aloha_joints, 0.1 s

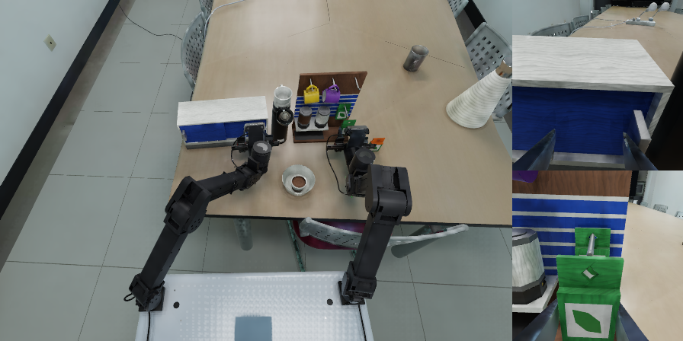R joints -10 121 52 69 -9 0, 540 -368 114, 100 -1 -2, -1 -100 -1, 44. L joints -42 140 101 28 -46 -7, 554 -22 106, 98 8 -17, 8 -100 -2, 57. Camera -88 -31 921, 50 0 -87, -3 -100 -2
[-0.734, 2.451, 1.762, 0.492, -0.795, -0.124, 0.65, -0.170, 2.110, 0.914, 1.200, -0.157, -0.003, 0.50]

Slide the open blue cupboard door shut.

[-0.743, 2.451, 1.768, 0.486, -0.761, -0.136, 0.67, -0.171, 2.111, 0.918, 1.218, -0.154, -0.007, 0.34]
